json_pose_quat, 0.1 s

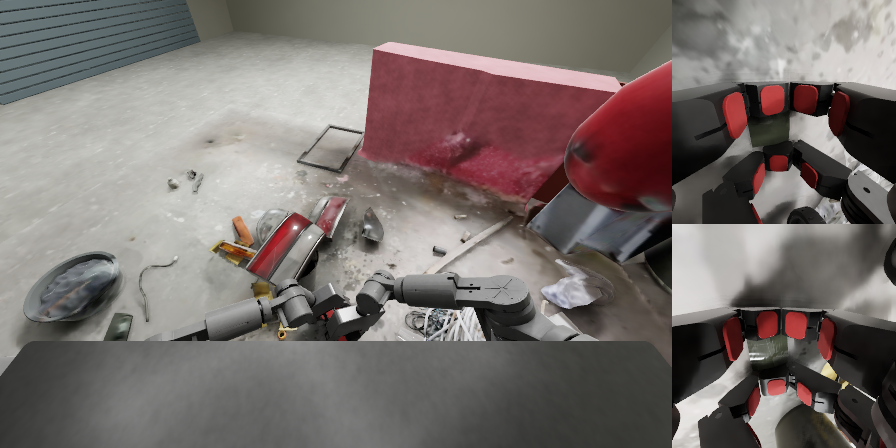R 345 2 -3, -16 29 -94, -33 88 33, 1. L 468 -2 -7, 16 -31 -94, 32 -88 34, 0. Base. Camera 136 2 995, 64 0 -77, 0 -100 0
{"right": {"position": [0.345, 0.002, -0.003], "rotation": [0.052, 0.178, -0.969, -0.161], "gripper": 0.001}, "left": {"position": [0.468, -0.002, -0.007], "rotation": [0.167, 0.969, 0.176, 0.052], "gripper": 0.000}, "base": [0.000, 0.000, 0.000]}

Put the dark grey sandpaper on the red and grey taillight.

{"right": {"position": [0.344, 0.002, -0.003], "rotation": [0.053, 0.178, -0.969, -0.161], "gripper": 0.000}, "left": {"position": [0.465, -0.003, -0.007], "rotation": [0.166, 0.969, 0.178, 0.051]}, "base": [0.000, 0.000, 0.001]}
